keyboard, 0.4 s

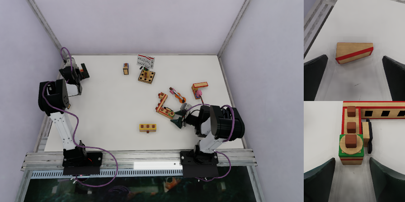R 151 906 394, -84 27 47, 48 0 88, 54. L -479 880 702, -32 28 91, 95 1 33, 87. Camera 928, 2 88 48, 100 -2 0

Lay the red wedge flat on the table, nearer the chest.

R> d2 r1 w1 x1 L> a3 f15 w9
